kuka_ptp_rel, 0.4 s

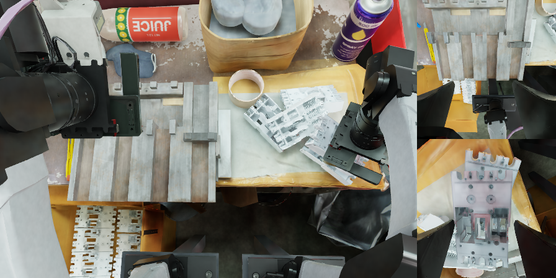R joints -17 98 75 -72 14 104, 278 -228 99, -15 -20 -97, -87 49 3, 87. L joints 11 86 111 -88 4 10, 275 187 312, 45 1 -89, 0 -100 -1, 87. Camera 144 8 706, 23 7 -97, 1 -100 -7

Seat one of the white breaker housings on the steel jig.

R: PTP_REL {A1 0.08, A2 0.48, A3 0.03, A4 0.42, A5 -0.01, A6 0.12}
